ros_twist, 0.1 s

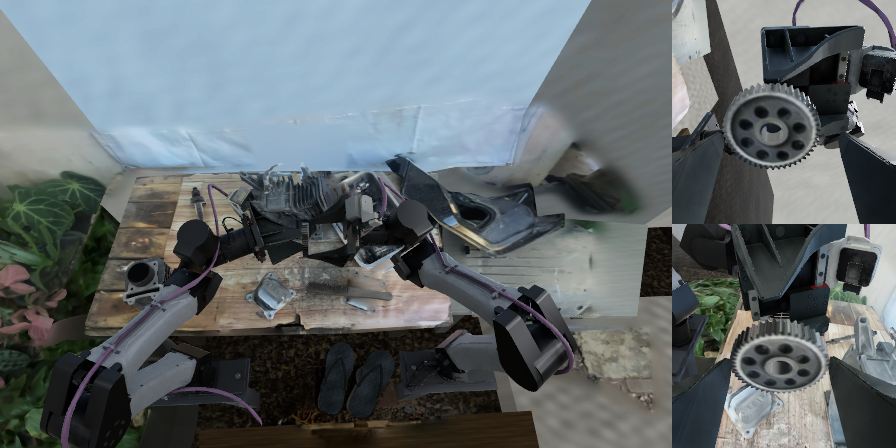R 222 16 280, -3 99 11, 99 1 16, 72. L 222 50 279, 34 -94 4, -17 -2 98, 86. Camera -122 -17 925, 50 -2 -86, -4 -100 0

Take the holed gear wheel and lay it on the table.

right_twist: {linear: {x: 0.000, y: 0.000, z: 0.000}, angular: {x: 0.00, y: 0.00, z: 0.00}}
right_gripper: {position: 0.057}
left_twist: {linear: {x: 0.002, y: -0.015, z: -0.004}, angular: {x: 0.00, y: 0.00, z: 0.00}}
left_gripper: {position: 0.087}
